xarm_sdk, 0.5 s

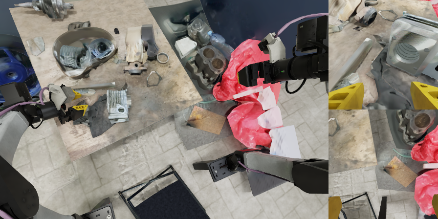R 275 -357 298, 44 2 -90, -2 -100 -3, 94. L 420 207 102, 23 -87 -44, -96 -28 5, 49. Camera 124 85 732, 26 -25 -93, -34 -93 16
right.set_servo_cartesian([274.9, -356.7, 298.2, -177.8, -25.9, -2.1])
right.set_gripper_position(850)
left.set_servo_cartesian([420.2, 206.6, 102.4, 173.2, -63.6, -67.9])
left.set_gripper_position(438)

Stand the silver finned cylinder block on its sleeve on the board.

left.set_servo_cartesian([431.2, 183.0, 88.1, 179.6, -70.1, -83.9])
left.set_gripper_position(431)
